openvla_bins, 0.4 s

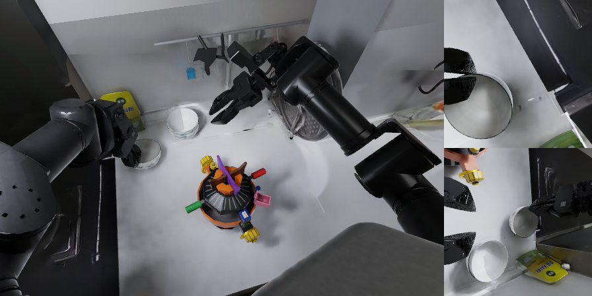R -27 -95 750, -71 49 51, -17 -82 55, 31. L -275 48 793, 1 52 86, 26 -83 50, 2. Camera 766, 0 -56 -83

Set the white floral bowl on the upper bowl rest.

128 128 128 128 128 128 87 128 118 114 128 128 128 0
